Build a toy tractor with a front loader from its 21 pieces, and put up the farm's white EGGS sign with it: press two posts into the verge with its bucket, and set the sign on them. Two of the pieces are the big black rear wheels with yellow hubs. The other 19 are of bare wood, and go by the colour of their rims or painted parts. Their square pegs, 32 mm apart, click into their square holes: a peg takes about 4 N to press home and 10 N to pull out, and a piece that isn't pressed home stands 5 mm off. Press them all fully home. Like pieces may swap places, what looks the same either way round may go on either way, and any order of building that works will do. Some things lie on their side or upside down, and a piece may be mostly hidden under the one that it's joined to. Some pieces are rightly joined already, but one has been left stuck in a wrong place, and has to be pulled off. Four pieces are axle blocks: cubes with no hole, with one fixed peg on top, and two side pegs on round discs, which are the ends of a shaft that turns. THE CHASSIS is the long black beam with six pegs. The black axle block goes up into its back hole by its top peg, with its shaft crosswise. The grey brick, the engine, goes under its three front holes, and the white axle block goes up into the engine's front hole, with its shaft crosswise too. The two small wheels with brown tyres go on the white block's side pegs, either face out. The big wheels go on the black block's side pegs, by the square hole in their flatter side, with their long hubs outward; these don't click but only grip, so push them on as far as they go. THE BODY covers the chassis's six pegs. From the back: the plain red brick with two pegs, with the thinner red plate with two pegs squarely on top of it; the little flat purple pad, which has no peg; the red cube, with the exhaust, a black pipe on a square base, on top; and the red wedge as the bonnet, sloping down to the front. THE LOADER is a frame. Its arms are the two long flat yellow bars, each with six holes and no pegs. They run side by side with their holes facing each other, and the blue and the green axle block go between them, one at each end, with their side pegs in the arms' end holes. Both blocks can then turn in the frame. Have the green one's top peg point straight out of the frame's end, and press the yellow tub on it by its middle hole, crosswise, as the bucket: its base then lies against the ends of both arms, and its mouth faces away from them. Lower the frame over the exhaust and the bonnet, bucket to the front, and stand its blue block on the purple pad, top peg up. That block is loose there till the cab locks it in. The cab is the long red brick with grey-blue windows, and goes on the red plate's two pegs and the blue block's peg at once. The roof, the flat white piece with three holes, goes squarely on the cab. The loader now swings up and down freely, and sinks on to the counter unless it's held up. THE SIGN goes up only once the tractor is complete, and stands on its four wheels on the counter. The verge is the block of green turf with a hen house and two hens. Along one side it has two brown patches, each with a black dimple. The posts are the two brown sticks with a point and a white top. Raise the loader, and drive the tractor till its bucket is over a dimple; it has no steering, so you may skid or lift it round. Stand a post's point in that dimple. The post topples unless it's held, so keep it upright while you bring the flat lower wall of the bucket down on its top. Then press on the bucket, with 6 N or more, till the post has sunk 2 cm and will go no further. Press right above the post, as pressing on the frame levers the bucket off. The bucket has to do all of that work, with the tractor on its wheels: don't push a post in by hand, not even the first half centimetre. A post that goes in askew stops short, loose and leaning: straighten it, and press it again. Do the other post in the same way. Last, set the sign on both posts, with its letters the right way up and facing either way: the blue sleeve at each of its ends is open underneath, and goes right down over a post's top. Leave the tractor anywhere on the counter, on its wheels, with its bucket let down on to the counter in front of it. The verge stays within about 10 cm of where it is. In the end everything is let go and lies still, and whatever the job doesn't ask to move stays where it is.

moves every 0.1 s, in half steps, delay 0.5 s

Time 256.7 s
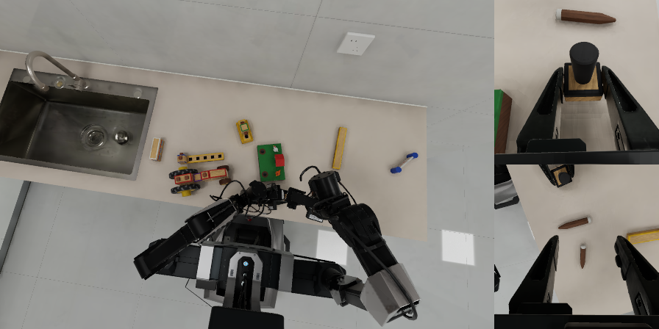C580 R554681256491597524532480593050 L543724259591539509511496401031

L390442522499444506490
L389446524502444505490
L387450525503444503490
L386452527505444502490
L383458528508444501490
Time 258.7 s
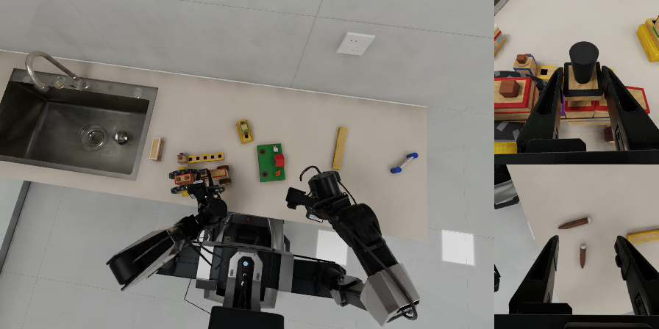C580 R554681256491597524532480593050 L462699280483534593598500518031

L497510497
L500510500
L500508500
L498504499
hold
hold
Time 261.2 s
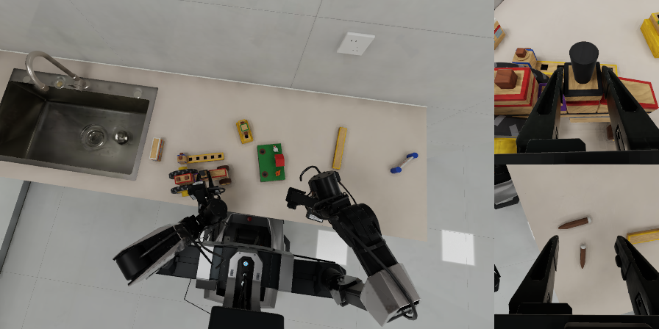C580 R554681256491597524532480593050 L461703279483534592598499519031

L500520496491504505490
L501522494491506505490
L501522494491506505490
L499522493491504505490
L498514495496502505490
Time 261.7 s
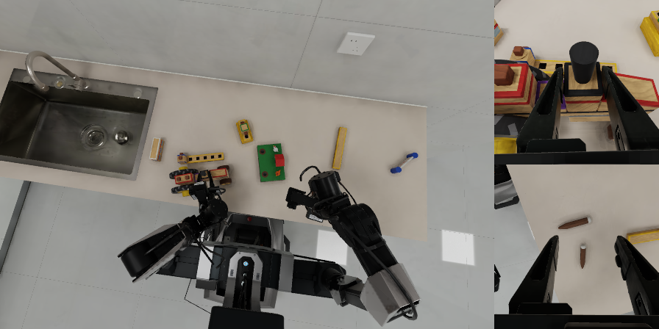C580 R554681256491597524532480593050 L462704279483534593598500518031

L497506497499500502490
L496502498
L496498500500498500490
hold
hold
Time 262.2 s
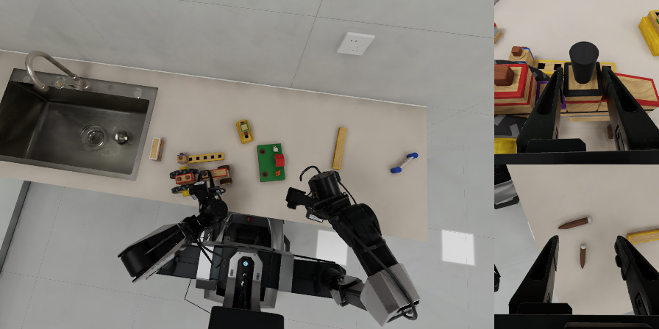C580 R554681256491597524532480593050 L462704280484534593598499517031

hold
hold
hold
hold
L500500500500500500517
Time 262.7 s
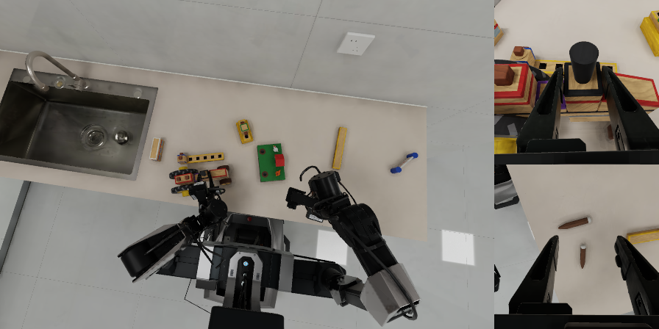C580 R554681256491597524532480593050 L462704279483534593598500518031

L500500500500500500517
L500500500500500500514
hold
hold
hold
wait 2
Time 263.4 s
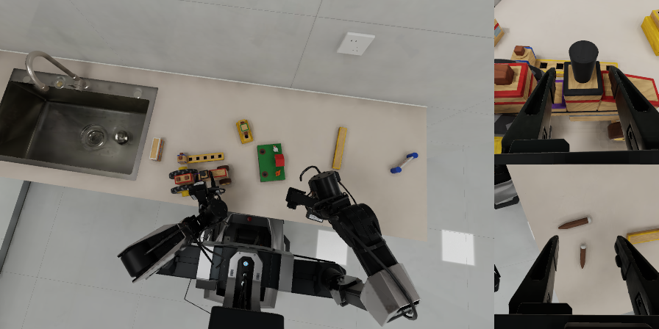C580 R554681256491597524532480593050 L461704279483534593598500518045

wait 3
R507506509502504501506 L501492492
R515510520503508503506 L504482486
R535524544505520504500 L508460471
R550538561506530507500 L513442460
R566550579507540509500 L529432464503500499500
R575560589506546511500 L541432476
R579562593508550512500 L565448511501498498500
R579562593509550515500 L579462539
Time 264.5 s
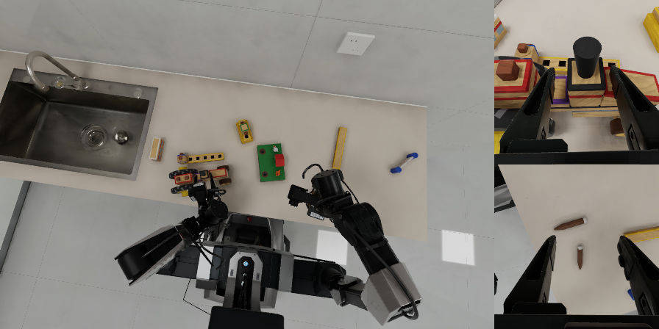C580 R557681260491595528537477590055 L461702276482535592598501519045

R578562591509550515500 L591488572503494499500
R578562591509552515500 L592510590502494501500
R577562593511550516500 L583532604499494502500
R576560596515550515500 L575540607500494500500
R576562596515552515500 L567550612500494500500
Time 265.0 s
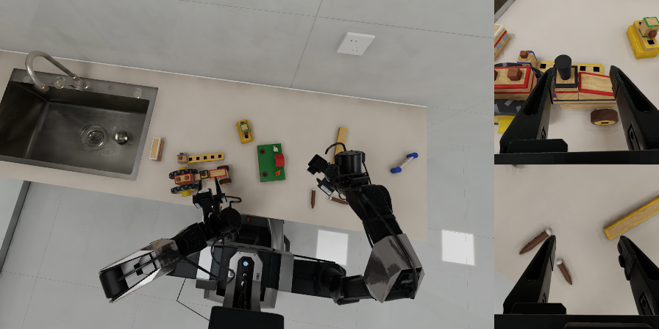C580 R573692282494591541571475566055 L472689274481535592598499520045

R573566593514550517500 L562558612500494500500
R571570592516550518500 L548568610500494500500
R570572589517552516500 L538576608
R555572574515544515500 L520572589499496502500
R541570561514536513500 L507568573
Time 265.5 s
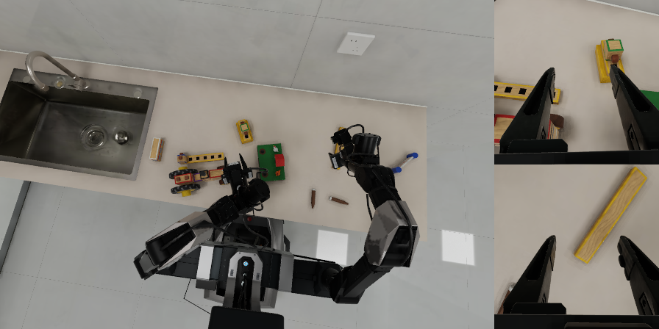C580 R592704304502585552595483524055 L493694298478534591597499524045

R524554539509524508500 L501548548
R512540523507516505500 L497532531
R505522509503508503500 L496516514
R500510504 L498504505
R499506502 L499500502
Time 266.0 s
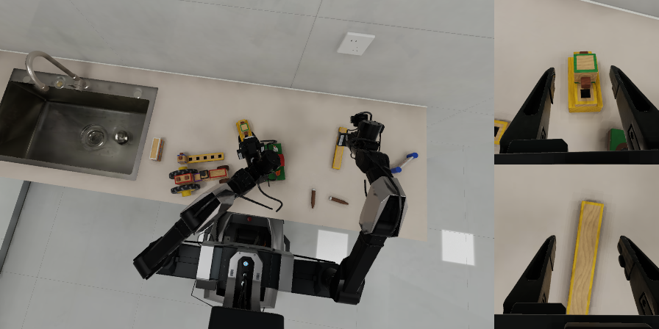C580 R606718324514578562598497482055 L501710321475534591596499527045

R499502502
hold
R501518507 L497514512500498500510
R504534515 L494526524500498500510
R506554520 L490544533499498502506
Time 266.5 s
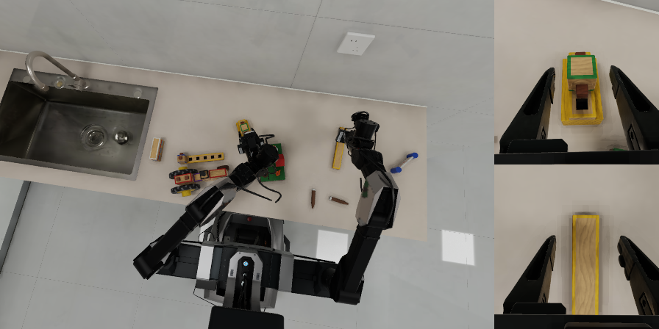C580 R608723326516577562597500475055 L501714325474534590596499528045

R506568522 L486554537
R505558518 L489544530
R503544512 L491530520
R504522506 L498514510
R501508503 L501504503
hold
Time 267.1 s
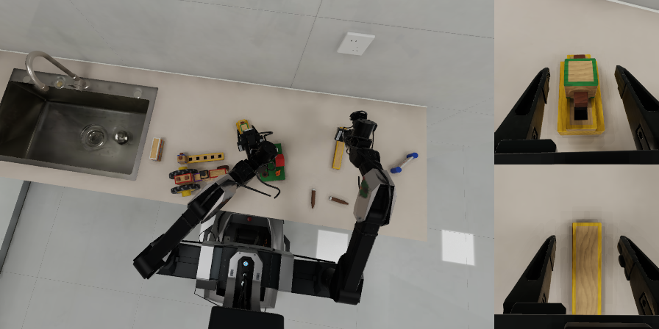C580 R609730330516576563597500475055 L500720330474534590596499528055

hold
hold
R499500502500500500460 L500502500500502500460
R499500502500500500460 L500502500500502500460
R500500500500500500460 L498502499500500500460
